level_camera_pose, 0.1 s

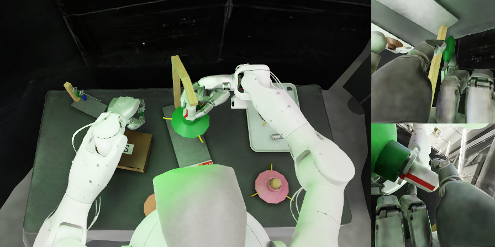R 20 843 411, -61 31 -73, 71 -20 -68, 45, tips -52 -67 200, -49 -122 200, -26 -78 97, -6 -80 91, 13 -86 81. L -149 985 464, 26 94 22, -17 -18 97, 11, tips -41 87 191, -42 108 192, -25 79 97, -4 81 92, 15 86 82. Camera 1169, 0 92 40, 100 0 0
R505711353439531427571480432045t500500500i500500500m500500500r500500500l500500500 L463746366526594522483482597011t500500500i500500500m500500500r500500500l500500500

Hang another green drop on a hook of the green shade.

R505711353439531427571480432048t500499500i500501500 L477738358529593522480483597003
